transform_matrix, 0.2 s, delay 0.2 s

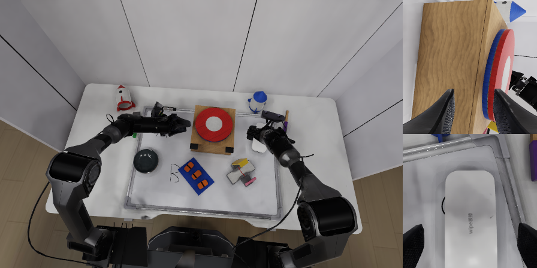R 430 -249 80, 45 -9 -89, -19 -98 0, 86. L 425 65 116, 27 -86 -43, 14 -41 90, 35. Camera 63 -20 876, 40 2 -92, 9 -100 1
right matrix: 0.871 -0.193 0.453 0.430 -0.169 -0.981 -0.093 -0.249 0.462 0.005 -0.887 0.080; gripper: 0.086
left matrix: 0.953 0.135 0.270 0.425 0.302 -0.406 -0.862 0.065 -0.007 0.904 -0.428 0.116; gripper: 0.035

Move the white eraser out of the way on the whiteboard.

right matrix: 0.870 -0.193 0.454 0.433 -0.169 -0.981 -0.093 -0.249 0.463 0.004 -0.886 0.073; gripper: 0.085
left matrix: 0.954 0.133 0.269 0.426 0.300 -0.403 -0.865 0.063 -0.006 0.906 -0.424 0.117; gripper: 0.034
